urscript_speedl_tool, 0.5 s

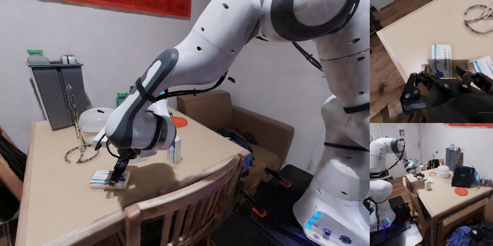R -226 447 488, -45 89 -3, -5 0 100, 88. Camera 481, 2 42 91, 100 -6 0

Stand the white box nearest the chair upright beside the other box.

speedl(in_tool([-0.004, 0.001, 0.022, 0.00, 0.00, 0.00]), a=5)
rq_move(0)
